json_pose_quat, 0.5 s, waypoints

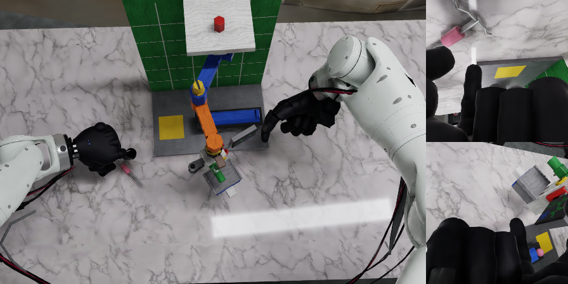R 455 -154 206, -60 80 -11, -8 8 99, 55, tips -32 -120 203, -19 -189 200, -30 -137 94, -13 -136 82, 2 -128 80. L 445 202 52, -26 -23 -94, 65 -76 0, 22, tips -31 152 184, -20 171 180, -29 139 86, -18 136 76, 1 130 70. Camera 165 -24 1124, 29 0 -96, -2 -100 0
{"right": {"position": [0.455, -0.154, 0.206], "rotation": [0.206, 0.240, -0.704, -0.636], "gripper": 0.055, "thumb": [-0.032, -0.120, 0.203], "index": [-0.019, -0.189, 0.200], "middle": [-0.030, -0.137, 0.094], "ring": [-0.013, -0.136, 0.082], "little": [0.002, -0.128, 0.080]}, "left": {"position": [0.445, 0.202, 0.052], "rotation": [0.061, 0.923, 0.341, -0.165], "gripper": 0.022, "thumb": [-0.031, 0.152, 0.184], "index": [-0.020, 0.171, 0.180], "middle": [-0.029, 0.139, 0.086], "ring": [-0.018, 0.136, 0.076], "little": [0.001, 0.130, 0.070]}}

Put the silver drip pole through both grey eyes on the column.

{"right": {"rotation": [0.207, 0.238, -0.704, -0.636], "gripper": 0.059, "index": [-0.018, -0.188, 0.200]}, "left": {"position": [0.439, 0.194, 0.018], "rotation": [0.067, 0.916, 0.364, -0.155], "gripper": 0.026, "thumb": [-0.030, 0.152, 0.183], "index": [-0.020, 0.170, 0.179]}}
